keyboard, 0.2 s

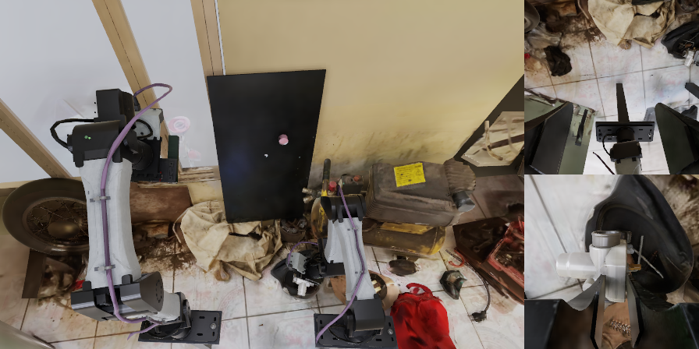R 171 1207 339, -52 84 15, 20 -5 98, 22. L -247 600 394, 3 88 48, 100 -1 -5, 87. Camera 1379, 0 83 56, 100 0 0

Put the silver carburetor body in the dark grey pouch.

R> d11 f7 w18 e6 x22
